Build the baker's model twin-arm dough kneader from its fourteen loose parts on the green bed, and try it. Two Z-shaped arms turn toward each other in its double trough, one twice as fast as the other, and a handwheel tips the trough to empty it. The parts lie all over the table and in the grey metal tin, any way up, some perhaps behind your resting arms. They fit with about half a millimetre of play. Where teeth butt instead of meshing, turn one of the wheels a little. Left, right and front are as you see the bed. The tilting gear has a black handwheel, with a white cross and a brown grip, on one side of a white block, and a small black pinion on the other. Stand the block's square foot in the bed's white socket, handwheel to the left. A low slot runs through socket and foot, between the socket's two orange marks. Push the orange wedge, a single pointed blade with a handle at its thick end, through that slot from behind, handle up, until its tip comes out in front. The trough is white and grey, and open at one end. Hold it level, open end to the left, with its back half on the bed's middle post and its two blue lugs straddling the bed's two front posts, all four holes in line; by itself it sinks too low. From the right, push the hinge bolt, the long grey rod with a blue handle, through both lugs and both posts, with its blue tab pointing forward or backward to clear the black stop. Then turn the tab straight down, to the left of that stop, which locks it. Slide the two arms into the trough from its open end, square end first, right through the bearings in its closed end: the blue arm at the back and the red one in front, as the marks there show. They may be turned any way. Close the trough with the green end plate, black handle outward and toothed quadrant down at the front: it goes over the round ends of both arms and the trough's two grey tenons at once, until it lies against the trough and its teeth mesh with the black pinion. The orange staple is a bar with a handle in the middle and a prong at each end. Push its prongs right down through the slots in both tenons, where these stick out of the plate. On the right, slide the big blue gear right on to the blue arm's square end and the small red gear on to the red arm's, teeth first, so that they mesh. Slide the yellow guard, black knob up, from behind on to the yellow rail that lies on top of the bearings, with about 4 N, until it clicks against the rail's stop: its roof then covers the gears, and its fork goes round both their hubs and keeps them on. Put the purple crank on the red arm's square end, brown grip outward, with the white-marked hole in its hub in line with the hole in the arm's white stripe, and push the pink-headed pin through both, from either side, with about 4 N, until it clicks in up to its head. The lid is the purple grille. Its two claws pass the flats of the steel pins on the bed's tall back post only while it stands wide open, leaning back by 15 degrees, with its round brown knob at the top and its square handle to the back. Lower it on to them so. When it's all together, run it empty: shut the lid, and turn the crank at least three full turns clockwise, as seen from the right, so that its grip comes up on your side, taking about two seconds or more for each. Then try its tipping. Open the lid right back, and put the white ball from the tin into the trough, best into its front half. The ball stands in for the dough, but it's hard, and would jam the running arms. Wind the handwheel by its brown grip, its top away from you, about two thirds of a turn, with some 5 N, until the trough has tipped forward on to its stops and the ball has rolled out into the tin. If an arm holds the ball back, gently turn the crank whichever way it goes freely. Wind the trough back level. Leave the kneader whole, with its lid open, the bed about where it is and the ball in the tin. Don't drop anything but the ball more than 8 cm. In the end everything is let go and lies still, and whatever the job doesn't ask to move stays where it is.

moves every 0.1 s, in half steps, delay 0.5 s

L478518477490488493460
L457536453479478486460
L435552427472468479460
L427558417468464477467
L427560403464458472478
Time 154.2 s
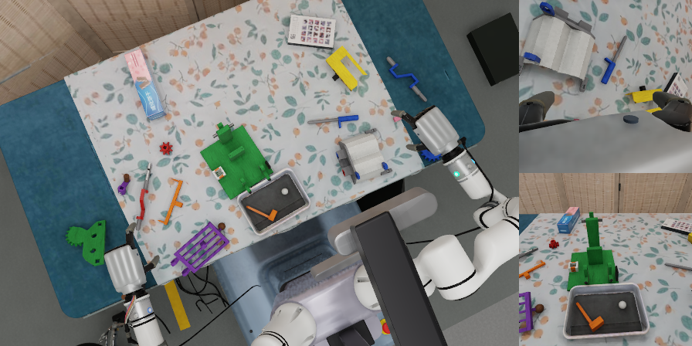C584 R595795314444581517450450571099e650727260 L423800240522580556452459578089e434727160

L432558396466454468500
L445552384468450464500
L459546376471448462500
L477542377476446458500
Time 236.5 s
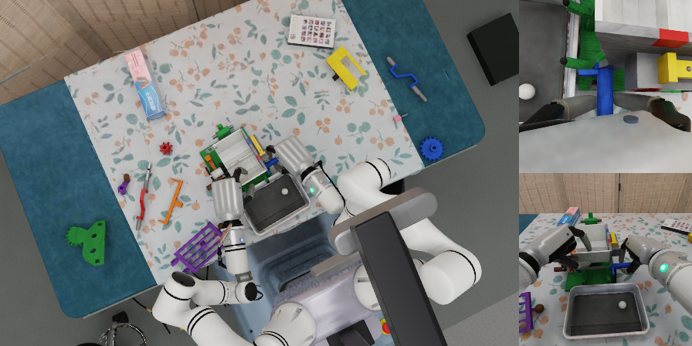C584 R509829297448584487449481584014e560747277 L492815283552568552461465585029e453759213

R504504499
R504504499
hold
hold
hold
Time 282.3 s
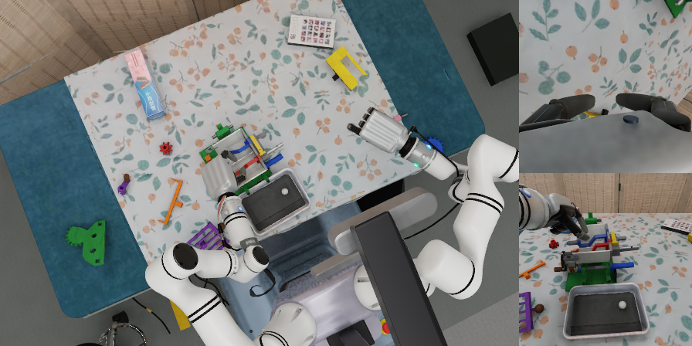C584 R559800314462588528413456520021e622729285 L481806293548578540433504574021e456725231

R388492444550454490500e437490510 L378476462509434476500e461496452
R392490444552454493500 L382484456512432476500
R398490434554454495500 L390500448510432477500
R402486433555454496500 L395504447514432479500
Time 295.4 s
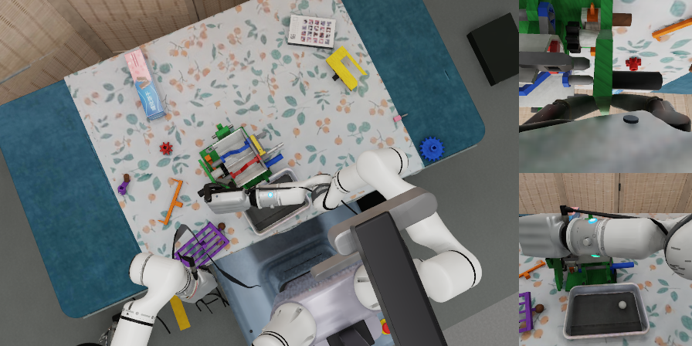C584 R468811282461564566415501448007e568741284 L449781224442571541547570446025e439692182

hold
R502502509498500501497
R505506516
R507508520498500501497
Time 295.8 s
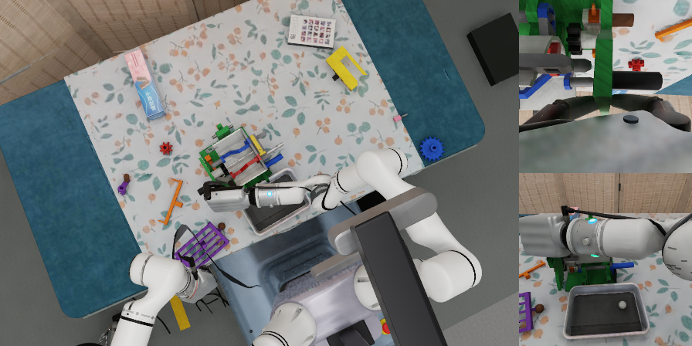C584 R468811281461565565415501448007e569742284 L449781224442571541547570446025e439692182

R502510513
R498510511
R496510511
R494510509
R494508509
R495504504
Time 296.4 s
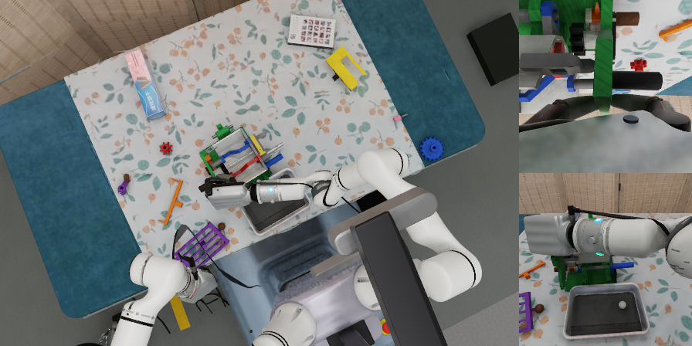C584 R469812284460565564415499448007e569743284 L449781224442571541547570446025e439692182

hold
hold
hold
hold
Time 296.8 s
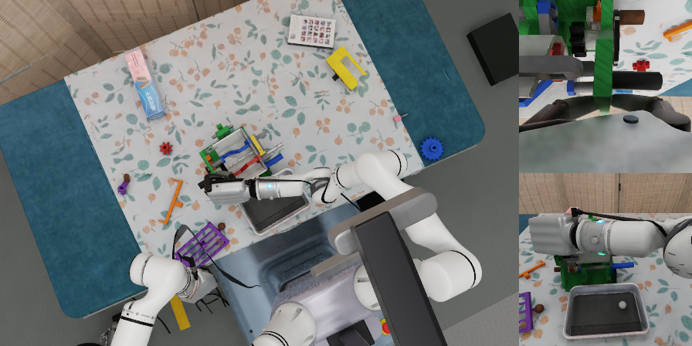C584 R468814286460565564415499448007e568744283 L449781224442571541547570446025e439692182

R500502503
R498504507502500499497
R500502507
R505502504
R508502504
R508500507
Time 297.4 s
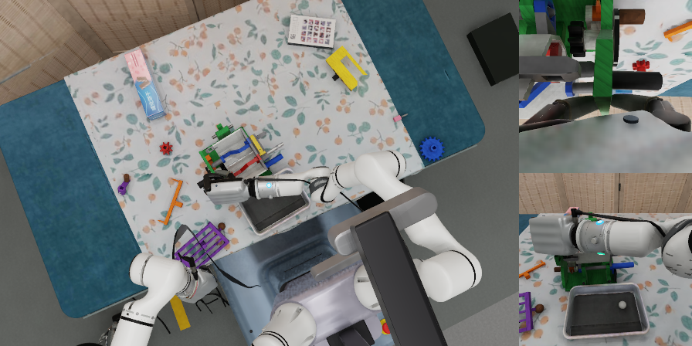C584 R468814287460565564415499448007e568744283 L449781224442571541547570446025e439692182

R508498507
R508498507
R508498507
R508496507
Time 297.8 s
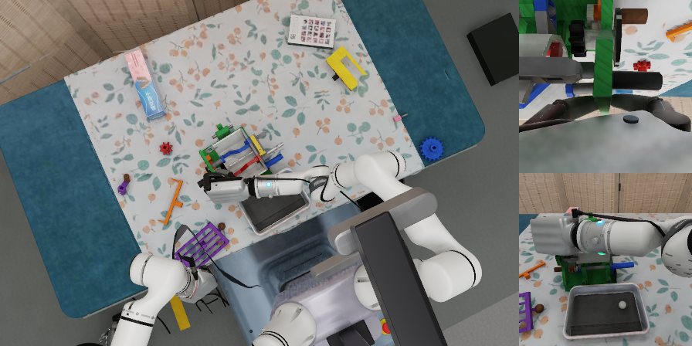C584 R468815287460565565415500448007e568744283 L449781224442571541547570446025e439692182

R508498507
R509498508
R510500507
R510500507
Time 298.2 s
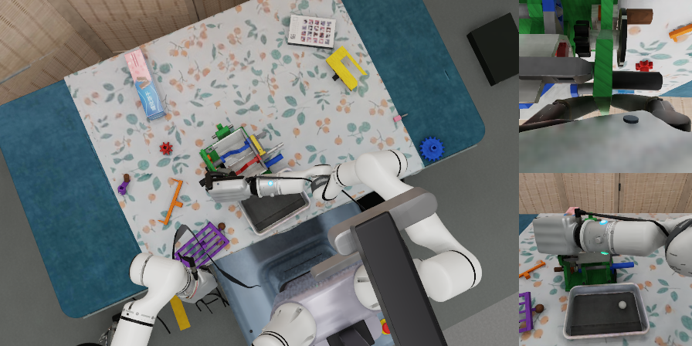C584 R469815288460565565415500448007e569744284 L449781224442571541547570446025e439692182

R510500507
R510500510
R513502510
R513502510
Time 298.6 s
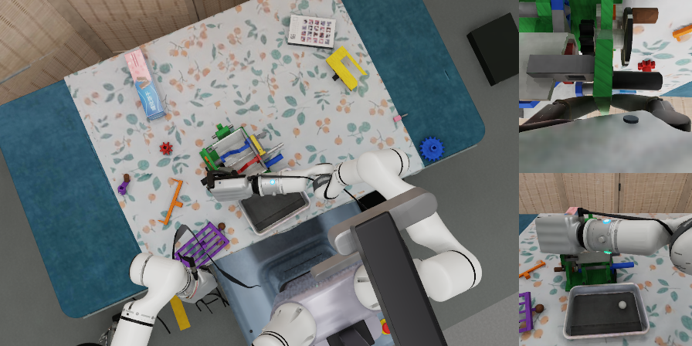C584 R471814289460565565415500448007e570743284 L449781224442571541547570446025e439692182

R512500509
R510500507
R512502509
R512502509
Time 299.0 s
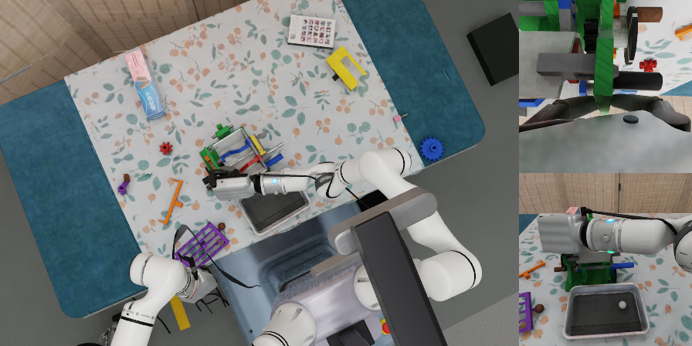C584 R472814290460565565415500447007e571743285 L449781224442571541547570446025e439692182

R512500509
R512500509
R508500507
R504502505
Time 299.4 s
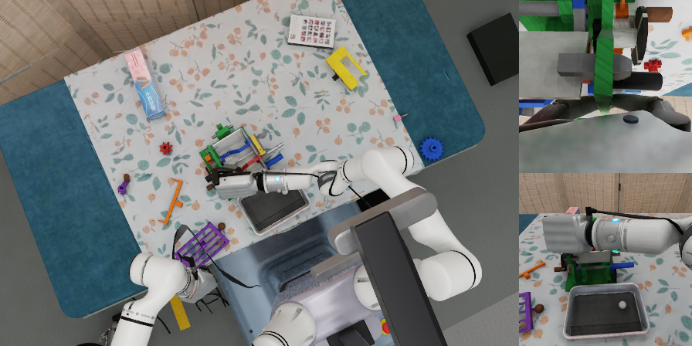C584 R474814291460565565415500447007e572742285 L449781224442571541547570446025e439692182

R504502505
R504502505
R504502505
R504502505
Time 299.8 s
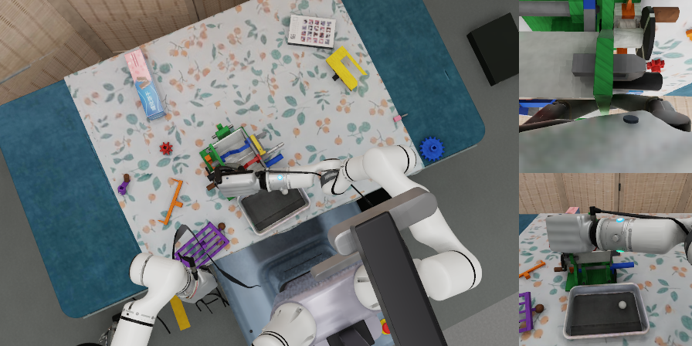C584 R475814291460565565415500447007e573742286 L449781224442571541547570446025e439692182

R504502505
R502502503
R500500500
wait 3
R500500500500500500522
R500500500500500500522
R500500500500500500513
